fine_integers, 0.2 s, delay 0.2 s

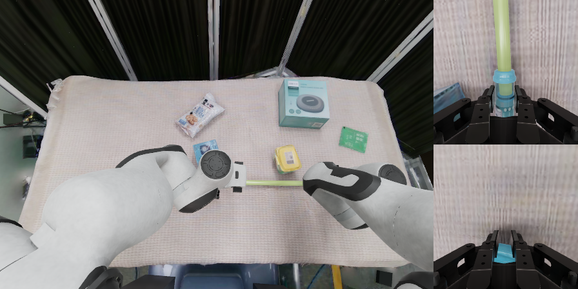R 454 -377 24, 16 1 -99, -98 -8 -16, 18. L 441 15 25, 10 0 -99, -99 0 -10, 25. Camera 254 2 867, 36 3 -93, 7 -100 0
45401,-37717,2350,-22188,20534,-1614,1815,44065,1508,2503,-21733,21649,-1102,2535

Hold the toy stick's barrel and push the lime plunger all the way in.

42616,-29947,3271,-21982,20712,-1542,1810,42160,1387,2704,-21755,21665,-1107,0
